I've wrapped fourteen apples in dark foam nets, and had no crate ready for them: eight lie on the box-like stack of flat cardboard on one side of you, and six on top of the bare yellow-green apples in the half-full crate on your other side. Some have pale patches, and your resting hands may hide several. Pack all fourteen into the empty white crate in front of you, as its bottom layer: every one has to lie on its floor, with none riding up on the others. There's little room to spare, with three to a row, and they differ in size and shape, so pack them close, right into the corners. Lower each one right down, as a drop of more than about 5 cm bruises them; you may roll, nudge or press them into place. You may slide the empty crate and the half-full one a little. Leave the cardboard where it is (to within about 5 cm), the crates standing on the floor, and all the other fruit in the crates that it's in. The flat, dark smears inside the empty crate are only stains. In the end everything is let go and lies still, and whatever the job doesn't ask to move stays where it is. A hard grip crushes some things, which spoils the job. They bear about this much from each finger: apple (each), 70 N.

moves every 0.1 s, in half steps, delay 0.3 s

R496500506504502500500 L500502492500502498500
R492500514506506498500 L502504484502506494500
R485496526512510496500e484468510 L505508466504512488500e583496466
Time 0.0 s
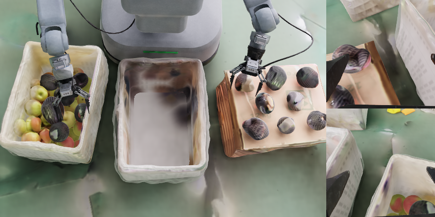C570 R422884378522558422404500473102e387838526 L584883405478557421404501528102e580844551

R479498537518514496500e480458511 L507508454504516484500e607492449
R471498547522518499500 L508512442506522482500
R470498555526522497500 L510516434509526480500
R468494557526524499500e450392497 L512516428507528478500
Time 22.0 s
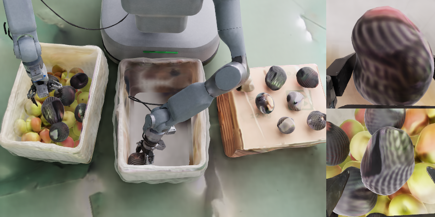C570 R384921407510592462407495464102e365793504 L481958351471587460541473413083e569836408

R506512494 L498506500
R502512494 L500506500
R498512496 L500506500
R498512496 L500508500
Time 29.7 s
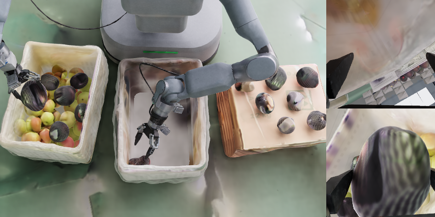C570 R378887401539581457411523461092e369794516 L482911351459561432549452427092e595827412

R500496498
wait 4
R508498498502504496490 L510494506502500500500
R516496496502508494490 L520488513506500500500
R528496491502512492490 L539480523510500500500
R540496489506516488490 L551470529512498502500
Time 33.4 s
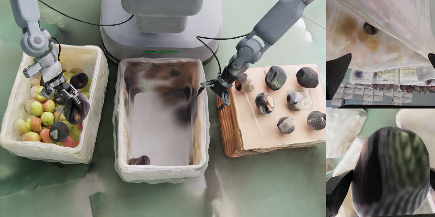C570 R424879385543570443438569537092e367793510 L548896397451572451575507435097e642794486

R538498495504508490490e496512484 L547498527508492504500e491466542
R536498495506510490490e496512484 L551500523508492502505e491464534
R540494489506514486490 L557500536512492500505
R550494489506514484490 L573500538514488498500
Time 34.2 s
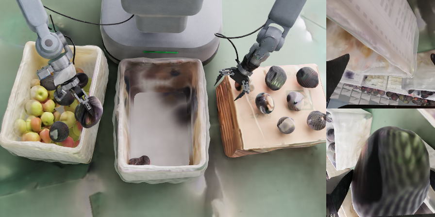C570 R438876381545566439461575553092e364795501 L569894411452575456581520446101e638783509

R536498495504508490490 L549500521510492494500e488472516
R542498501506502492490 L551502521508492494500e490468512
R550496501508502492490 L563504530512490490500
R564494502510502490490e518614496 L577506534516486488500
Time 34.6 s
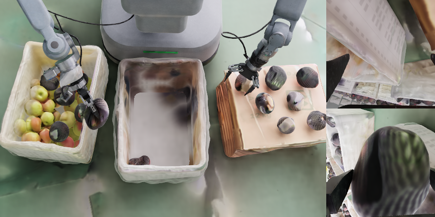C570 R444876379545564438472576559092e364798498 L578895416457581459585521452101e635779515

R552494501506500492490e518596496 L549502521510492492500
R558494508506496494490 L551502521508492492500
R560502518512492498490 L561504530512488490500
R569504526514488500490e517568462 L575504534514486488500e486464506
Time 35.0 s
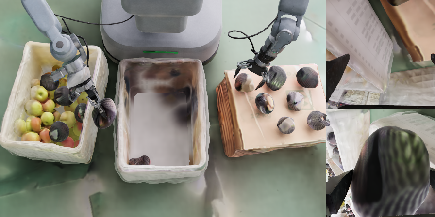C570 R452876379546566441478573565092e366812497 L590896421464586464589520460101e633774518

R550500513508492498490e525576481 L551502521508492492500e492468496
R554500515508490498490 L553506525508492492500
R561506524512486500490 L561508532510488492500
R571508528514484500490e545590455 L573510538512486492500
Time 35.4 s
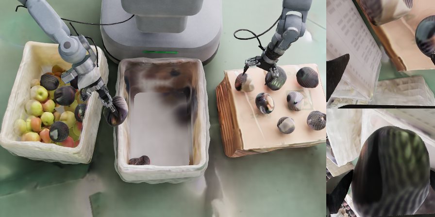C570 R463877383550570449476568569092e369824491 L600896427472591468593518468101e630770520

R550504517508490500490e549586475 L551506525508490496500e494472490
R554502515508490498490 L551508527508490496500e496468482
R559506522512486500490 L561512536510490496500
R571508528514484498490e553566449 L573514542510488496500
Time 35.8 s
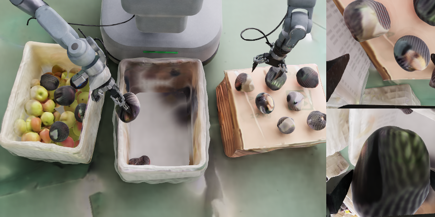C570 R474878387554574460470562573092e375838484 L611898432478593472596516476101e629766521

R548506517508490498490e547554471 L553510529506490498500
R552506517508490496490 L543508527506492498500e498482486
R557510524512486498490 L543508527508492500500e500482482
R571510530514484498490 L551510531508490498500
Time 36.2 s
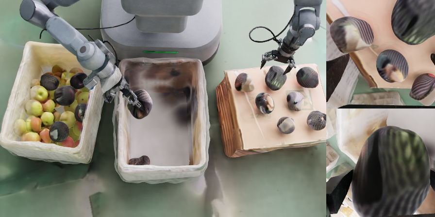C570 R486879392557576470464556574092e384850476 L621900438481595476597515483101e628762519

R547508519510488500490 L539508521504492498500
R547508519508488498490 L526506517504496500500
R557510524512486496490 L522504513504496500500
R571510532514484496490 L522504513
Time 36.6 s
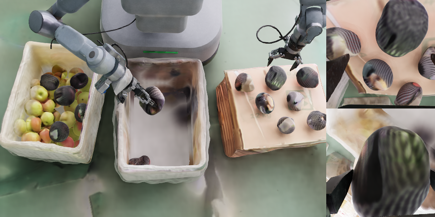C570 R497880396561577482458551575092e391857468 L629901443483596479598515489101e628760517

R547508519510490498490 L516504510e500490488
R543518521510492500490 L510502506e500490488
R549528529514490500490e527508469 L504500504
R557530536516488500490e529508467
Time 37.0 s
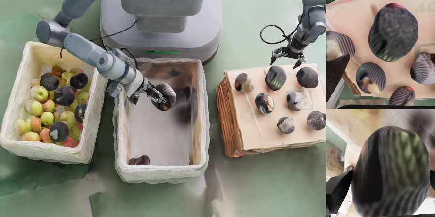C570 R508882401564577493452546575092e398861460 L632902445483596480598516492101e628760516

R541544531516494504490
R531556533516498508490
R523560533516498510490
R515562532514500512490
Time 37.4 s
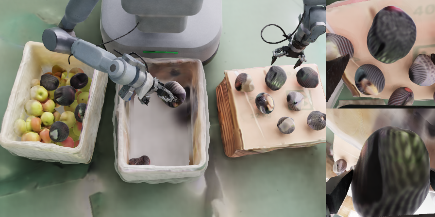C570 R518886406564577504448539576092e404863455 L633902446483597480598516492101e628759515

R507568530514504516490
R505574534516504516490e506500490
R505552526512502510490e498494488
R499552522510502512490
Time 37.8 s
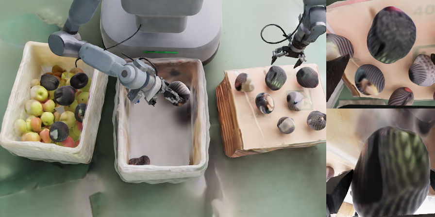C570 R522898411558581511446528579092e409865453 L633902446483597481598516492101e628759515

R499562524510506516490
R503574534514506518490
R503552528510502512490
R501552526510502512490
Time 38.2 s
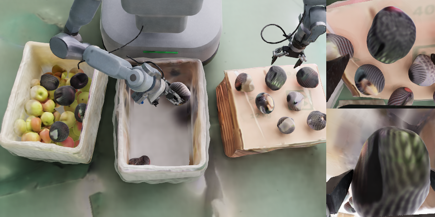C570 R523909416551585516447517583092e410865451 L633902446483597481598516492101e628759515

R501562528512504514490e514502488
R503574536514506518490e520504489
R499554524508504514490
R503550524508502512490
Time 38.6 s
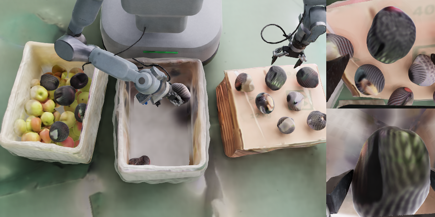C570 R524920420543588520449506586092e414867451 L633902446483597480598516492101e628759515

R503562526510504514490
R503570534512506516490
R499554528510504514490
R499544522508502512490e518502490
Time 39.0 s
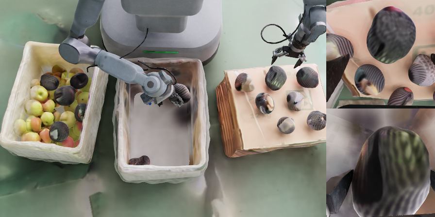C570 R524931424536590524452495587092e418868449 L633902446483597480598516492101e628759515

R499540520506502510490e516500488
R500538518506502510490
R500532516506502508490
R502524512504502506490
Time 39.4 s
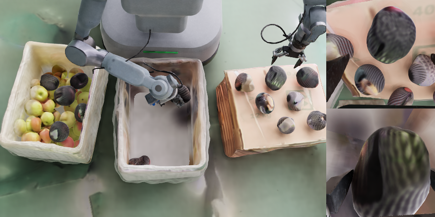C570 R525942429528592529456485589092e424870448 L633902446483597480598516492101e628759515

R498518512
R500516514502500504490
R500516512
R500514510504500504490
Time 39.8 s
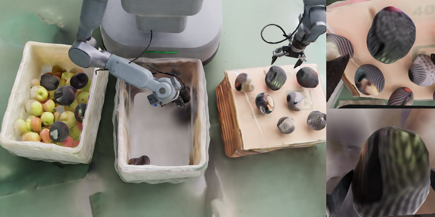C570 R525947431525592531458482589092e426870448 L633902446483597480598516492101e628759515

R498514510
R500514512502500504490
R500512510
R500506510e502498492
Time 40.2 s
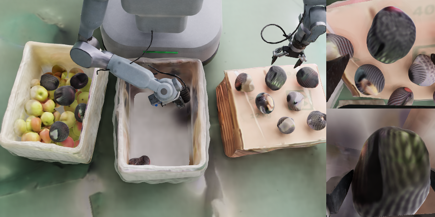C570 R525949432523592532459480589092e427871448 L633902446483597480598516492101e628759515

R498504506e500496492
R496502504
R496502504
R496504504
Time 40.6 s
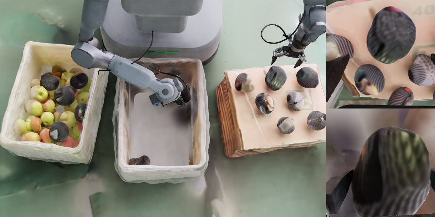C570 R526951433522592532460479589092e428871448 L633902446483597480598516492101e628759515

R496502504
R498502504
hold
hold
hold
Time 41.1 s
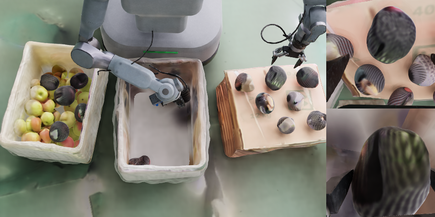C570 R525951433522592532460479589092e428870447 L633902446483597480598516492101e628759515

hold
R500500500 L502504498
R500502500 L502508498
R500504500 L500512498500502498500
R500504498 L500514500500504498500
R500504498 L498514500
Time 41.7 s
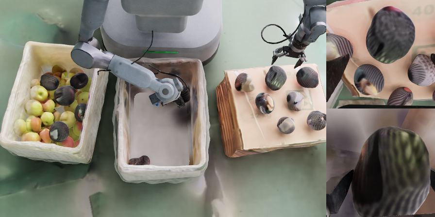C570 R525951433522592532459479589092e428870447 L633903446483597480598516492101e628759515

R502504498 L498510500500504500500
R502504498 L500510500
R504504500 L500512500500504500500
R504504500 L500514500500504498500
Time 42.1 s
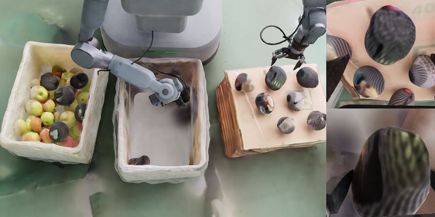C570 R525952433522592532460478589092e428871447 L633905445483597480598515490101e630760514

R504502500 L500510502
R502502500 L500510502500504500500
R504504500 L498512500
R504506498 L500514500500504500500
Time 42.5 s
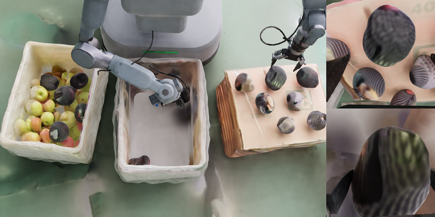C570 R525952433522592532460478589092e428871447 L634906445484597480598514488101e630761512

R502504500 L500512500
R502502500 L500512502502504498500
R502504500 L500512500
R502504498 L500514500500504498500
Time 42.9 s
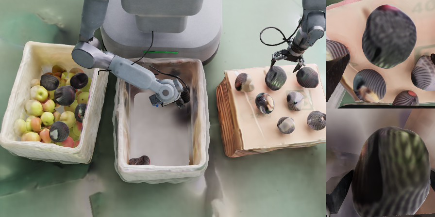C570 R525953433522592532460479589092e429871448 L633908444483597480598514485101e631762511

L502510500
R502504500 L500510502
R504506500 L500512500
R502506500 L498514500e506502484
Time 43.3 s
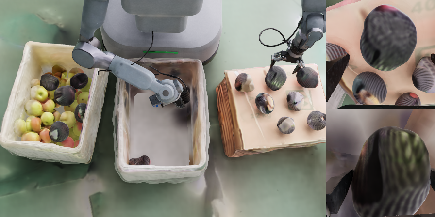C570 R525954433522592532460479589092e429871448 L633910444484597481598513483101e632764510

R502506500 L498512500e506502484
R502508500 L498512498
R502508500 L500512496
R502508500 L498512498
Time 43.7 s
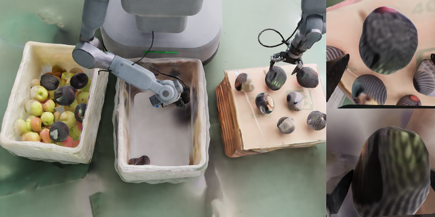C570 R525955433522592532460479589092e429871448 L633912444484597481598513483101e633764508

R502508500 L498514500
R504508502 L498512500
R504508500 L498512500
R502508500 L498512500
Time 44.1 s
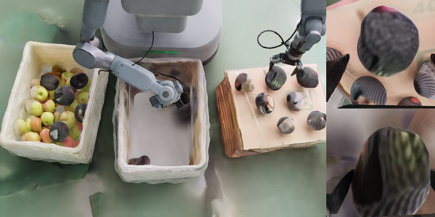C570 R525957433521592532460479589092e430871448 L633914443484597481598513483101e634765507

R502508500 L496514500
R502508502 L498512498
R504508502 L498512498
R502508502 L498512498
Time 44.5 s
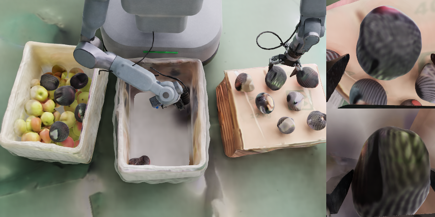C570 R525958433521592532460479589092e430872449 L633917443484597481598513483101e635767505

R504506502 L498512500
R504506502 L498512500
R506504502 L498512498
R506502506 L498512498
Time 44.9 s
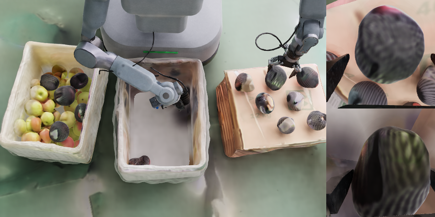C570 R525960433522592532460479589092e431872449 L632918443484597481598513483101e636768504

R508500506 L498512498
R508500506 L498512500
R508502504 L498512498
R504504502 L498512498
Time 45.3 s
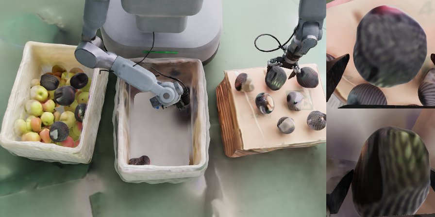C570 R526961433522592532460479589092e431872449 L632920442484597481598513483101e637770503

R504504502 L498512498
R502504500 L498512500
R504504502 L498512500
R502504502 L498512500
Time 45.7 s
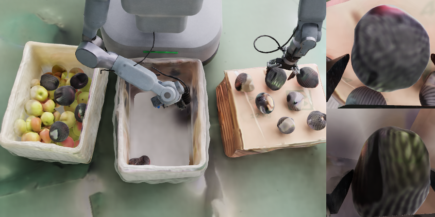C570 R527961434522592532460479589092e432873450 L632922442484597481598513483101e637771502

R502506500 L498510498
R502508500 L498508498
R502508500 L500506500
R502508500 L500504502
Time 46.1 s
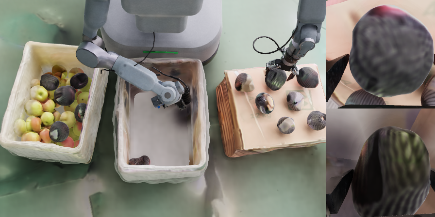C570 R527962434522592532460479589092e432873450 L631924441484597481598513483101e638772501

R502508500
R502510500
R502510500
R502510500
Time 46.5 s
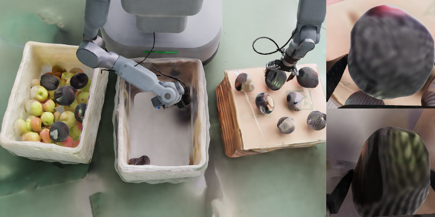C570 R527963434522592532460479589092e433873450 L631925441484597481598513483101e638773500

R502510500
R502510500
R500500500
R500500500
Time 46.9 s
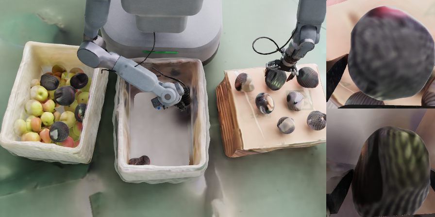C570 R527965434522592532459479589092e433873450 L631925441484597481598513483101e638773500

hold
hold
hold
R498502500500500500514 L500500500500500500460
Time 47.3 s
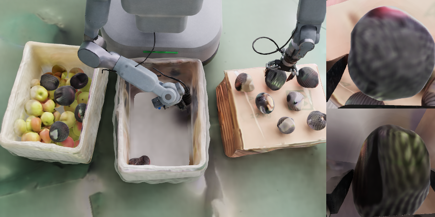C570 R528965435522592532459479589092e434873450 L631925441484597481598513483101e638773500

R498502500500500500510 L500500500500500500460
R500502500500500500508 L502500500500500500460
L504500500500500500460
L504500500500500500460
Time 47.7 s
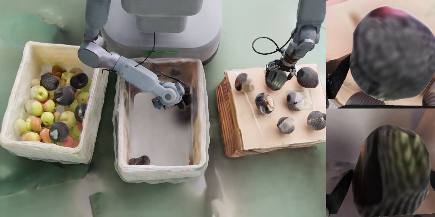C570 R528965435522592532459479589098e434873451 L631925441483597481598513483090e638773500

L504500500500500498460
hold
R498480496 L504480502
R494460492 L506458504
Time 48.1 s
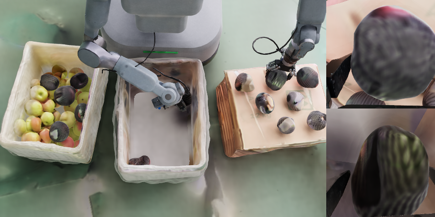C570 R528965435522592532459479589100e434873450 L631925441483597481598513483089e638773501

R492424484498500498500 L506424500498500504490
R491400480498500496500 L504402496496500508490
R492384482494502484500 L522396491490492516490
R490384486491504476500e431490530 L530402485485488524490e472448515
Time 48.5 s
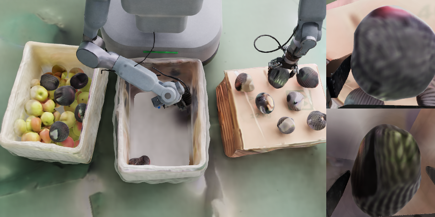C570 R527960434521592533459478589100e431872450 L633920443484597481598513483089e636769504

R484386494489506474500e427494550 L544408483485486526490e480460501
R492382498489506472500 L552410489487486528490
R492400498489504474500 L540436491491488520490
R494426496491502480500 L532464493496492508490
